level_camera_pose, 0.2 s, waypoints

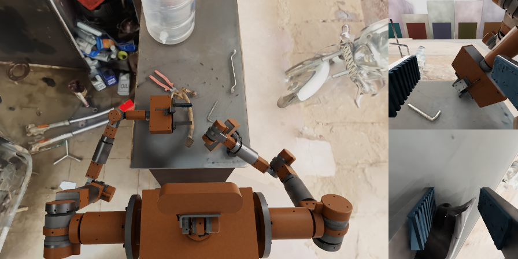R 183 1220 434, 42 82 39, 62 -57 54, 41. L -13 1035 450, 100 0 2, 2 0 -100, 70. Camera 1246, 1 94 35, 100 -1 0
R546805358542582539562443554041 L497759362600500502502500400070

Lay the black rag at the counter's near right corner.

R546805358543583537562444554042 L497759362600501502502500400069
